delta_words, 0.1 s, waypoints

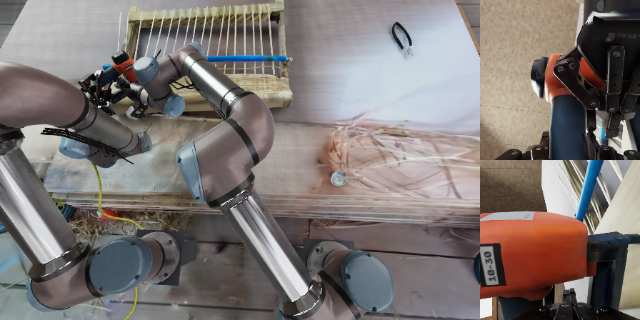R -493 680 562, -86 22 47, 12 97 -23, 0. L -520 632 556, 1 11 99, 14 98 -11, 43. Camera 866, -2 94 34, 100 2 0

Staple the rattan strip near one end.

R down 6 tipaway 0 close 1 L down 5 tipaway 0 close 40
